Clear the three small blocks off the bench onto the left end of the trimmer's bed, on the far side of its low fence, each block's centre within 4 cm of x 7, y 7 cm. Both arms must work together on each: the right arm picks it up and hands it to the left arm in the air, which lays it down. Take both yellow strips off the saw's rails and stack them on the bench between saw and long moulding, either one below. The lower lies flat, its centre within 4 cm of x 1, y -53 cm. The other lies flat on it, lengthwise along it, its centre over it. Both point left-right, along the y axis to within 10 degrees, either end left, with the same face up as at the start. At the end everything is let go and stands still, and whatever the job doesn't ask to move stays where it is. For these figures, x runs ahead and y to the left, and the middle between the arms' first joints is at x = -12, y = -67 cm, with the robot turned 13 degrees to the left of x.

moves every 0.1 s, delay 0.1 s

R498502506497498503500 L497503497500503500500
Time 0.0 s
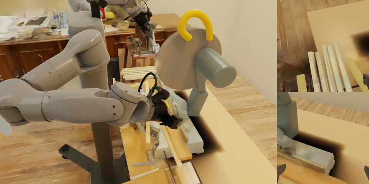C536 R531619383568557546555501417079e411591366 L519619561558582498497499400079e406562579

R495505513494496506500 L495506494500507500500
R490511528488492512500 L488514488500514500500
R485516538484489518500 L484519483499520499500
R481520547483484520500 L479524480499524500500e492484491
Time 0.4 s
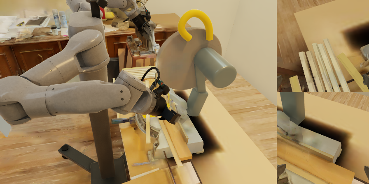C536 R526623392553574541562499422079e417585361 L516624555557581485475499403079e404561577

R479523549483482521500 L477526480500525501500e497484494
R477526548486482520500e557466472 L475529480500525502500
R477527546489482518500e564451479 L476528479499526501500
R474533542491482518500 L476527479499526501500
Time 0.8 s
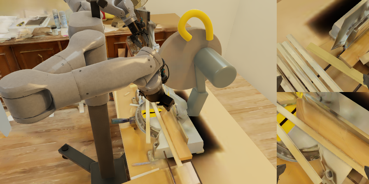C536 R518632411522592533578504437079e436573352 L507634546547580464439500420079e404557576

R471537541493481518500 L477527477499526501500
R470540543497479515500 L477527477499527500500
R467544544500478513500 L477527476498527500500
R469544547505476507500 L478527476498527501500
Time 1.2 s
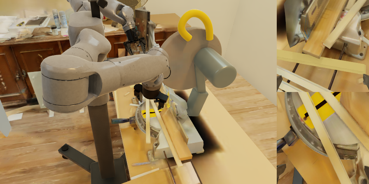C536 R508647427496596529591516461079e461567350 L497645536530580447413500451079e409560579

R470545547508475503500 L478527476499527500500
R472542545510476499500 L480524477499525500500
R476538543512477494500 L481522479499523501500
R482526530509483495500 L488515485499516500500
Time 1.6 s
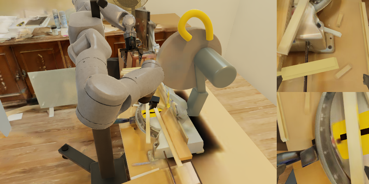C536 R499664444489592538599512497079e476580351 L488655527507580440401500487079e416567583

R487516518506490497500 L493509489499510500500
R495508508503496498500 L496505495499504500500
R497503502 L499502498
hold
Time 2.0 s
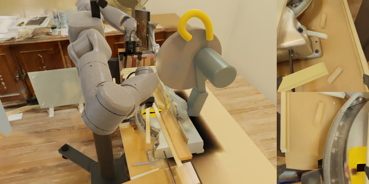C536 R496668449489590541599509507079e479586352 L487657524503579438400500496079e419571585

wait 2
R499503504500501500500
R498505507499502499500
R492510513498505499483 L500500501500500500490
R488514520497507498483 L500500501500500500490
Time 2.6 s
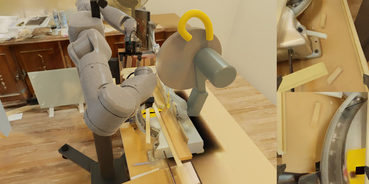C536 R497671451493591540600507501071e481590354 L487657525503579438400500496074e419571585

R485515523496506498479 L500500501500500500484
R484514524496504499486 L500500501500500500488
R485513523496503499482 L500500501500500500483
R494510520495501496488 L500500501500500500488
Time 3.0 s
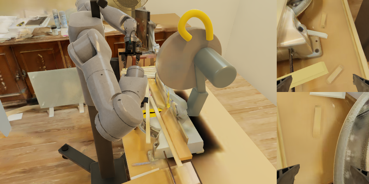C536 R490678459498594533599505491045e489600362 L487657525503579438400500495053e419571584

R500510520494500495483 L500500501500500500484
R497513520492499496488 L500500501500500500489
R496515521491498495489 L500500501500500500487
R495515521491497495494 L501500501500500500492
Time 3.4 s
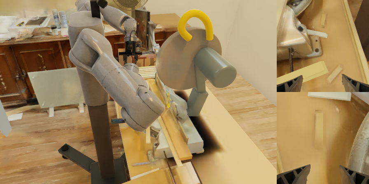C536 R489684465505598521599498489026e504605376 L487657525503579438400500495034e419571584

R494511517493496497500e526510543 L501500501500500500493
R496508513495496498500e522500535
R501503507498498498500
R502500504
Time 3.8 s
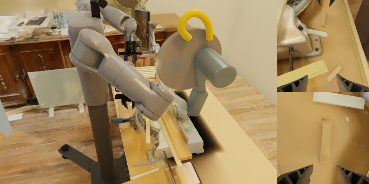C536 R487688470507599513600494493023e512608389 L487657526503579438400500495027e419571584

hold
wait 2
R500503500
R500506500500501499500
R499512499e508494510
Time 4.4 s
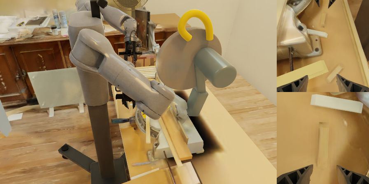C536 R488689470508599514599493492023e513608391 L487657525503579438400500495027e419571585

R498517500500501501500e511492513
R503515500
R502512500
R500507500e509492512
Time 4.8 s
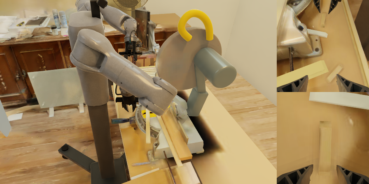C536 R488695470508599514599493491023e516606394 L487657525503579438400500495027e419571585

R498504499e512487515
R502501500499500499478
R502501500499500499478
R502501500500500499490
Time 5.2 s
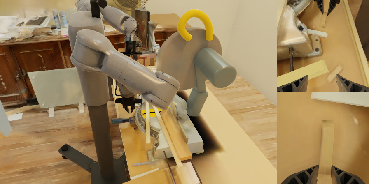C536 R487695470507599513599494491011e518604397 L487657525503579438400500495027e419571585

R502501499500500499490
R502501499500500500490
R501496500 L499501497502500500500
R501491499 L499502494503501500500
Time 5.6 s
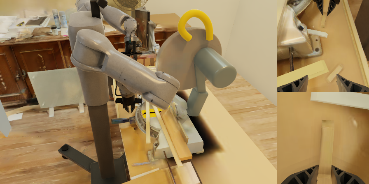C536 R487695470508599513599494491011e518603397 L487657525503579439400500495027e419571585

R499481510507499500490 L498504487505501500500
R498474520514498500490e505480493 L497506483508501500500
R497473531522497501490e502480487 L495507476510502500500
R498473539527495501490 L495509473511502500500
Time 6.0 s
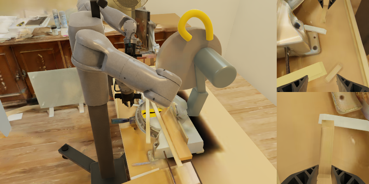C536 R486686480506594534600496494011e519599394 L486660520502586450400500495027e422575585

R497476536527495503490 L495507473510502500500
R498479533526494502490 L495506475508502500500
R500487521518496501490 L496504482505502500500
R501494511511498501490 L497502488503501500500
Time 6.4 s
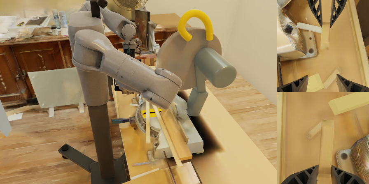C536 R484676495499575566600500502011e517596388 L485663511501592461400500497027e428582586

R501498505505499500490 L498502494
L498501497
hold
hold
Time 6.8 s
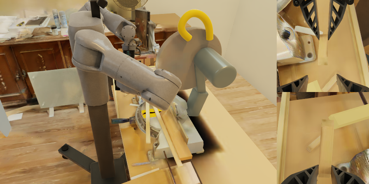C536 R484676496498572569600500503011e517596387 L484664510501593463400500497027e430586586

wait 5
L500503497500501500500
L500506494
L500511488499501502500
L500516485499502502500
L500516484
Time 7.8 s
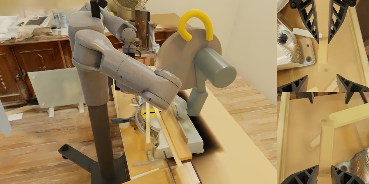C536 R484676496498572569600500503011e517596387 L485668506500593463400499499027e433590585

L499514486
L499509490
L499504494
L500502498500500500473
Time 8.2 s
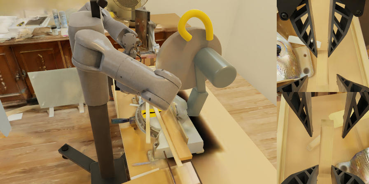C536 R484676496498572569600500503011e517596387 L484671502499593462400499500027e437595584

L500501499500500500473
L500501499500499501488
L500500500500499501490
L500500500500500500490
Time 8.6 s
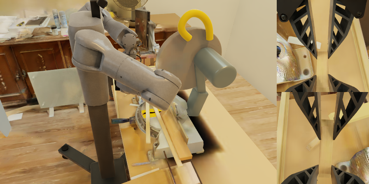C536 R484676496498572569600500503011e517596387 L484672502499593462400499499011e437595584

L500500500500500500490
R500499500500500500514
R500499500500500500514
R500499500500500500511
hold
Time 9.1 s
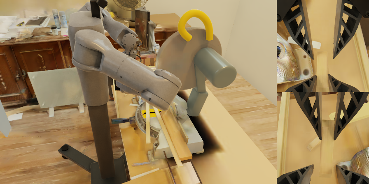C536 R484676496498572569600500503024e517596387 L484672502499593462400499499010e437595584

hold
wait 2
L500496503
L500492506
L502484517500497499490
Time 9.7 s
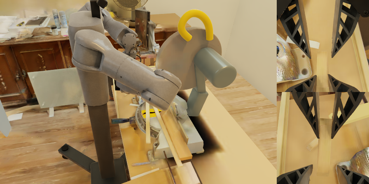C536 R484676496498572569600500503024e517596387 L484670503498592462400498499010e434591585

L502478526499494498490
R500505503498503501500 L504476542498486497490
R500509506495505501500 L503476553498480497490
R496515513491510503500 L502479564498475497490
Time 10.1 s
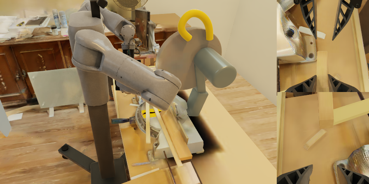C536 R485678496501575566600500498024e517599391 L485661517508590457402500481010e422574584

R494520518487515505500 L501481567497471497490
R489519522486517507500 L500483572497469498490
R487516524487519508500 L499482570496469497490
R484510524487520509500 L499483570497469497490
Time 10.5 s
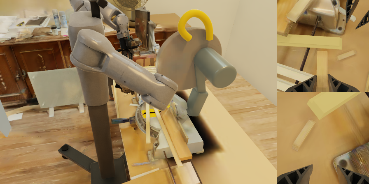C536 R485686502511588546595505469024e516611405 L486652542530585458418501442010e405552575

R482506523487521510500 L498484570497469498490
R482501523489520509500 L497487570498469497490
R482499521490518508500 L495491569499469498490
R485498516493513506500 L493494568500469499490
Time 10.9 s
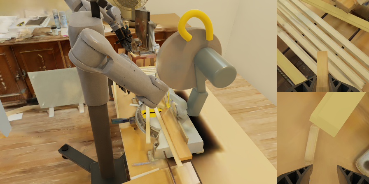C536 R480688508510597524580506441024e512620422 L485647570549582472452499412010e396546566

R489497512496508504500e502494527 L493495569501469499490
R494499506498504502500e510485518 L492495568501469499490
R501498504 L492495567501469499490
L494496567500474499490
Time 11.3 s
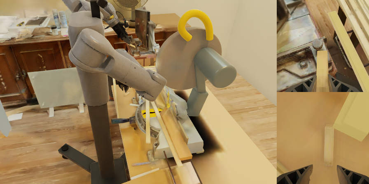C536 R477687511508598520576507435024e512620430 L482645598557582498497500400010e394547565

Re508487507 L497497566500478499490
Re511483509 L502500566501484500490
R500500500500500500500 L500500500500500500490
R500500500500500500500 L500500500500500500490
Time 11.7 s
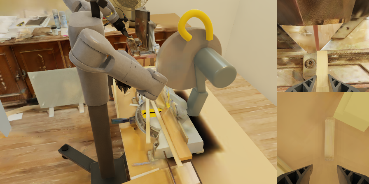C536 R476688510507598519575508434024e512619430 L481644617557581509516500401010e396550568

R497502499 L498502510
R497502499 L500500511
hold
Re503496502
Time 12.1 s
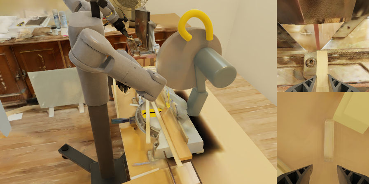C536 R476688510506598519575508434024e512620429 L480644619556582510518500402010e396550568

Re503496502
hold
hold
hold
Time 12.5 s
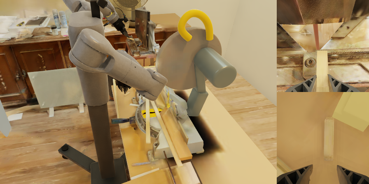C536 R476689510506598519575508434024e512620430 L481644619556582510518500402010e396550568

hold
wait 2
Re492511495
Re483522489
R498501498e478527487
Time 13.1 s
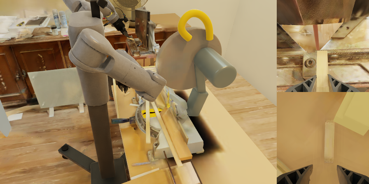C536 R476688510507598519575508435024e510622429 L481644619556582510518500402010e396550568

R499501498e475527487
Re479521490
hold
R503500499
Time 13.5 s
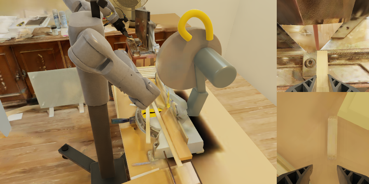C536 R475689510505598519575509434024e504628426 L481644619556582510518500402010e396550568

R503500499
hold
hold
hold
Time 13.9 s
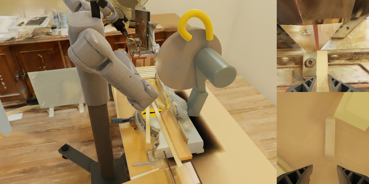C536 R475689509506598519575508434024e503630425 L481644619556582510518500402010e396550568

hold
hold
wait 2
R503502502501500501500 L502500510
R505504503503500502500 L504501520
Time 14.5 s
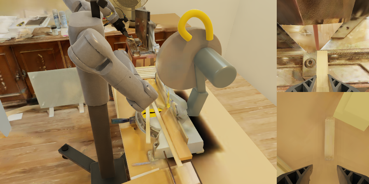C536 R476689510505598520575509435024e503630424 L481644620557582510518499402010e397551570

R508509503504500503500e513488494 L506502542501499500490
R509514502503500503500e515486494 L509504558500498500490
R511514500 L510504566
R506512500500501500500 L511505566501498500490
